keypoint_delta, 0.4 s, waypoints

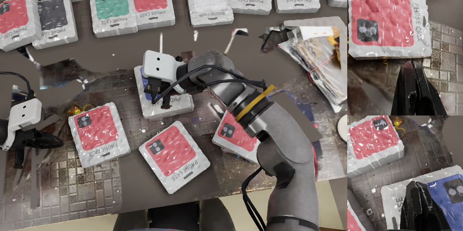R -54 591 247, -72 69 4, 6 1 100, 0. L -243 607 133, 70 72 -4, 26 -30 -92, 0. Camera 674, 0 95 30, 100 0 0

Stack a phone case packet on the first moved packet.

R437502463542532466534532466 L500499501500501499500501499
